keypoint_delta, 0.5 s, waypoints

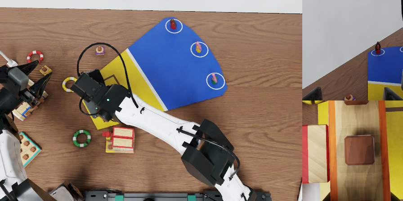R -139 783 302, -26 87 42, 86 1 51, 31. L -271 615 317, 62 6 78, 76 21 -62, 46. Camera 893, 3 93 36, 100 -3 0

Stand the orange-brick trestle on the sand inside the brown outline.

R500501500484501492515501510 L499509515478500521497517497
